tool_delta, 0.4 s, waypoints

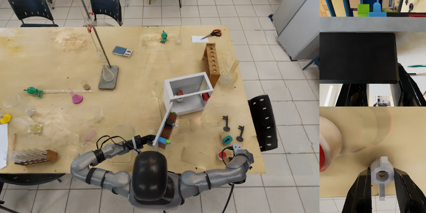R 412 1008 134, 1 100 0, 100 -1 -5, 25. L -38 815 232, 95 0 32, 0 100 0, 22. Camera 1024, -1 90 44, 100 1 0

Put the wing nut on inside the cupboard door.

R503501473498501495489 L500500500500500500488
